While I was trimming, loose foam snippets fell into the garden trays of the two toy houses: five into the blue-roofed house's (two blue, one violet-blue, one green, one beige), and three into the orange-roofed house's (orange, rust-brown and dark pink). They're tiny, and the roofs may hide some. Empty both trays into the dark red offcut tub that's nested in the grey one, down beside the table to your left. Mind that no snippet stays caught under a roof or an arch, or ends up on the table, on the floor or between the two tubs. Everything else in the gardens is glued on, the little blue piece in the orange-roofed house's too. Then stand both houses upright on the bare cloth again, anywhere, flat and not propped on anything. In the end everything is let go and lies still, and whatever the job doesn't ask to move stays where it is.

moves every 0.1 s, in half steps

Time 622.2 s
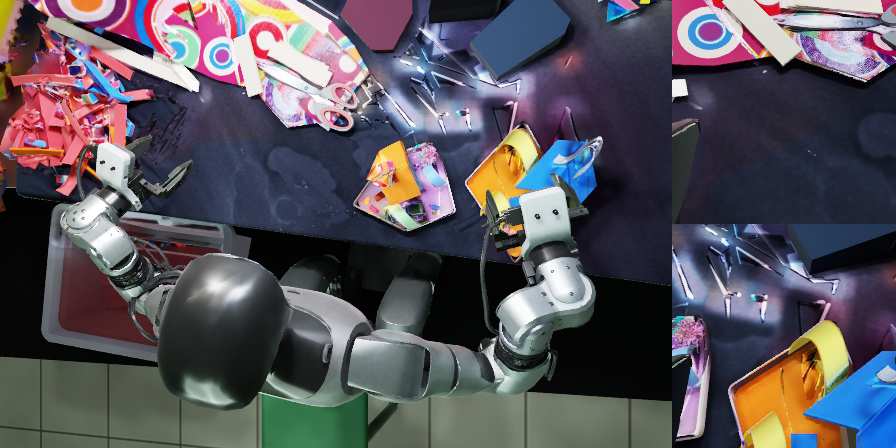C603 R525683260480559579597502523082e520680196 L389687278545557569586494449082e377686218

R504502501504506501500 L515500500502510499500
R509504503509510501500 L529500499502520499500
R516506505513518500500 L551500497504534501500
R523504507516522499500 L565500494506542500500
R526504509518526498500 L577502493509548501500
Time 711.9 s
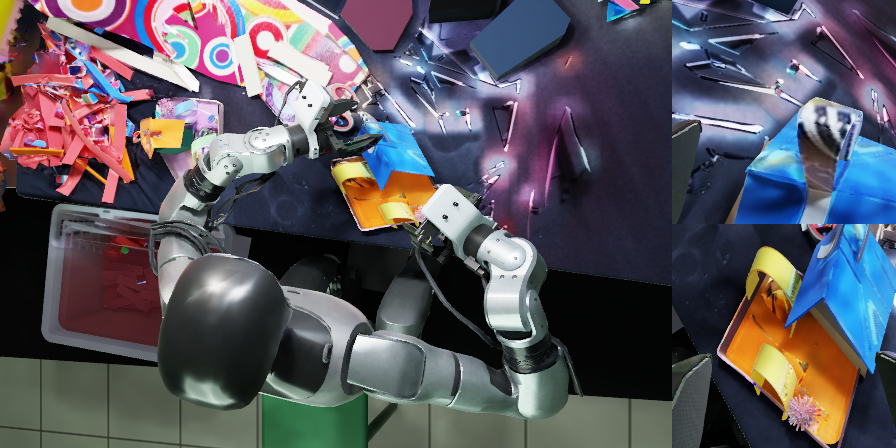C603 R490685253435563543564517575065e526666194 L470699288582548531553457426081e395682251

hold
L481484491
L461466483
L440466475504506501500
L437478471506512498500
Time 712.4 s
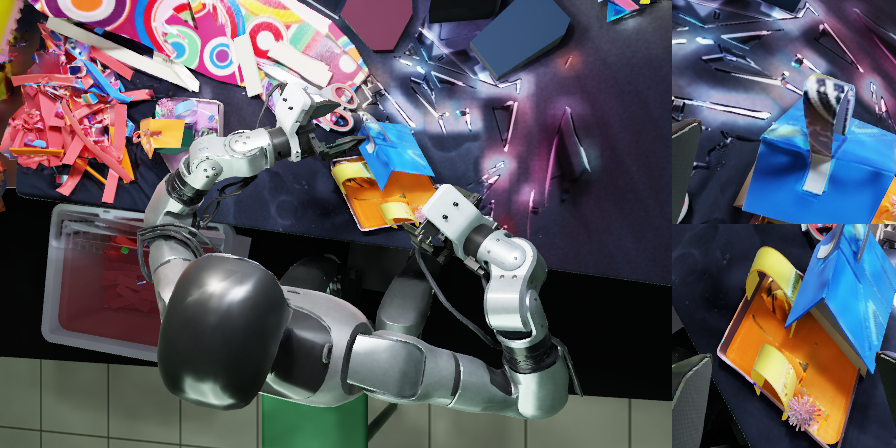C603 R490685253435563543564517575065e526666194 L462695286582548531553459426081e389680249

L440488477506514498500
L459488481506512498500
L465494488510514499500e477494480
L470498491512518498500e481496481
L467502496513518500500
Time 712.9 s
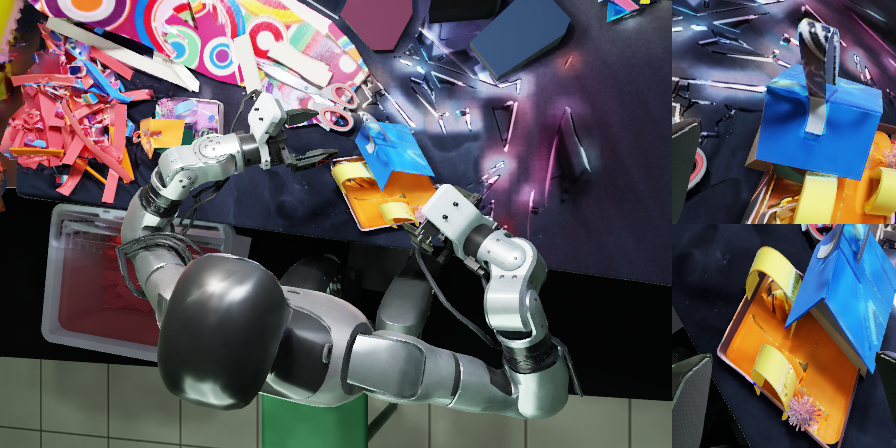C603 R490685253435563543564517575065e526666194 L453693282586545524543461418081e381677243

L470502499511516503500
L479502500507510502500
L484504503506510500500
L484506501506510500500
L480508504509510501500
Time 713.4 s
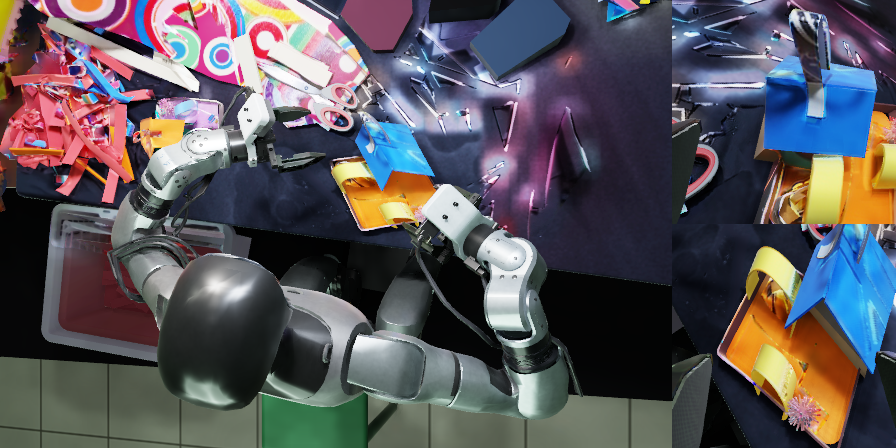C603 R490685253435563543564517575065e526666194 L450692282589543518533467412081e379675242

L482510502509512501500
L482508502509512501500
L484510501507510502500
L488508502
L492508500
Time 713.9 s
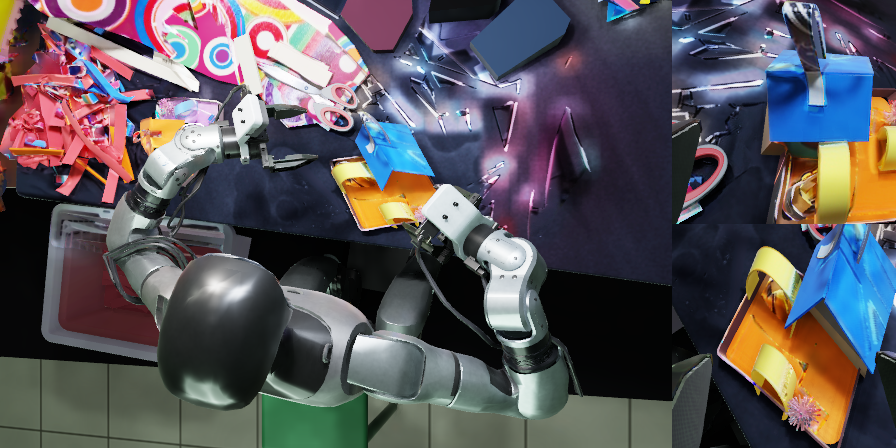C603 R490685253435563543564517575065e526666194 L448692282590541513526471408081e378674241

L494508500
L494508502
L496508501
L496506501
L498504501
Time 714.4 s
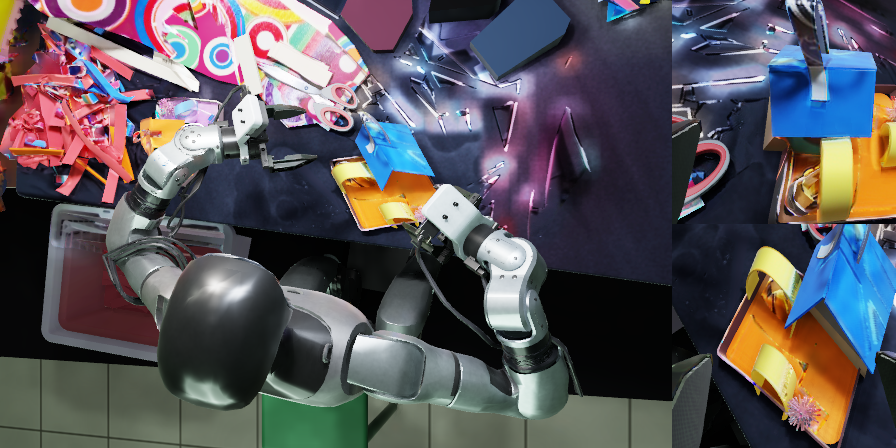C603 R490685253435563543564517575065e526666194 L447693282590542513527471408081e378674241

hold
hold
hold
hold
hold
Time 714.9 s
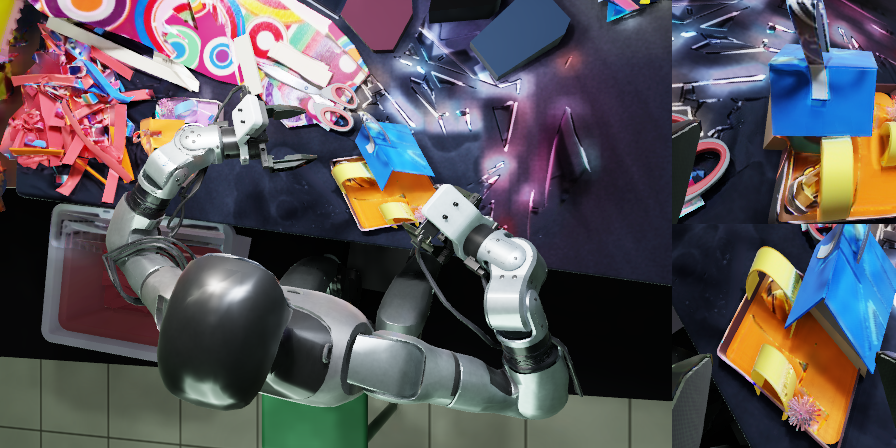C603 R490685253435563543564517575065e526666194 L447693282590542513527471408081e378674241

hold
hold
hold
hold
hold
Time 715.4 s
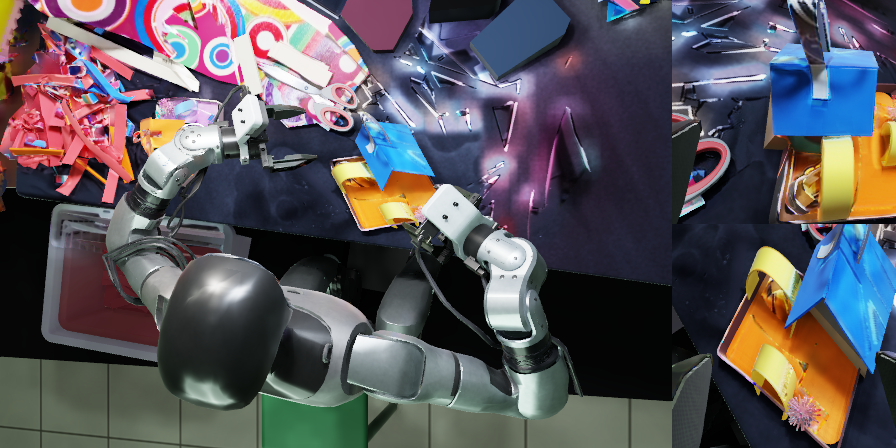C603 R490685253435563543564517575065e526666194 L447693282590542513527471408081e378674241

hold
hold
hold
hold
hold
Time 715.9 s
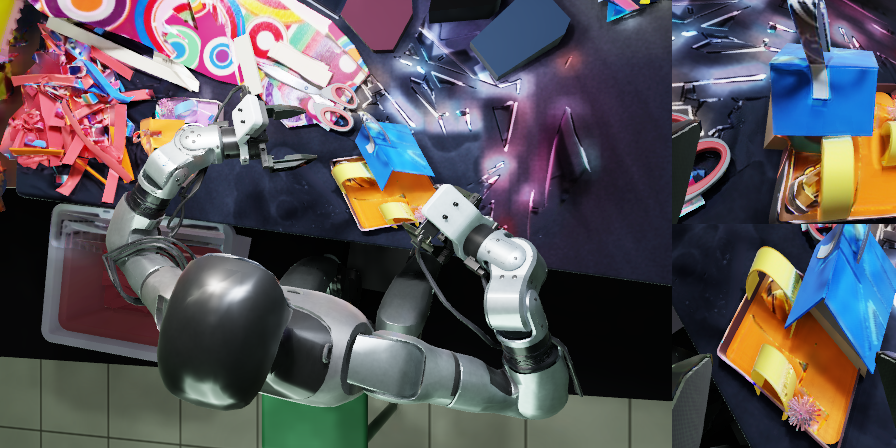C603 R490685253435563543564517575065e526666194 L447693282590542513527471408081e378674241

done
